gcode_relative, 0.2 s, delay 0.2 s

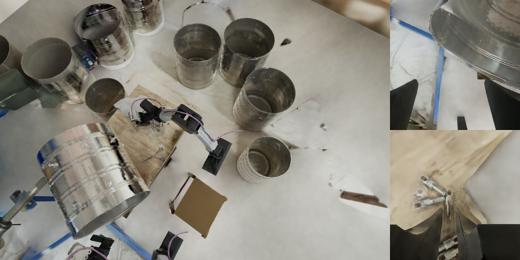R 527 -245 19, 65 57 -50, 69 -72 7, 17. L 275 352 305, 83 -2 -56, -2 -100 0, 87. Camera -9 -16 1324, 14 -27 -95, -88 -48 0

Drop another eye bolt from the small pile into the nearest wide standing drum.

T1 G91 G1 X-0.2 Y0.5 Z-0.1 A0.0 B0.0 C0.0 S0.0
